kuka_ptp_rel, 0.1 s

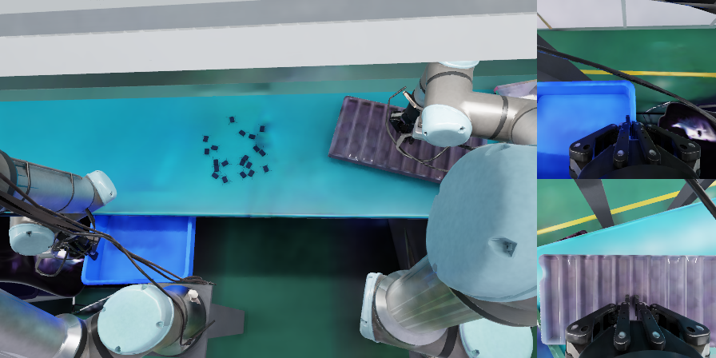R joints 78 -84 127 -133 -90 4, 451 -264 68, 0 0 -100, 27 96 0, 12. L joints 124 -68 138 -142 -84 30, 160 609 -80, -32 -8 -94, -6 100 -7, 5. Camera 2 3 867, 38 10 -92, 4 -99 -9

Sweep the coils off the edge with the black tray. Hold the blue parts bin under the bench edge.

R: GRIP(0.1)
L: PTP_REL {A1 -2.78, A2 -1.11, A3 2.04, A4 -0.59, A5 -1.22, A6 -3.12}
L: GRIP(0.3)
